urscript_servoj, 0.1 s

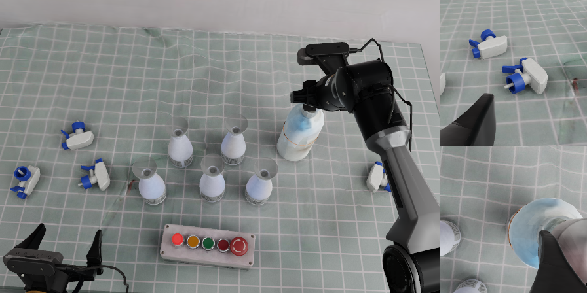R joints 13 97 -97 -6 65 10, 423 -198 231, 46 5 -89, 8 -100 -1, 40. L joints -3 0 -1 -7 23 8, 165 265 136, 94 -6 -33, -7 -100 -2, 100. Camera -2 3 861, 44 -2 -90, 2 -100 3
servoj([0.2273, 1.6961, -1.6927, -0.0985, 1.1340, 0.1824]) # right
rq_move(153) # right
servoj([-0.0569, 0.0043, -0.0213, -0.1238, 0.4003, 0.1357]) # left
rq_move(0) # left

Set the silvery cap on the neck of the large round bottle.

servoj([0.2375, 1.7299, -1.7362, -0.1107, 1.1641, 0.2004]) # right
rq_move(181) # right
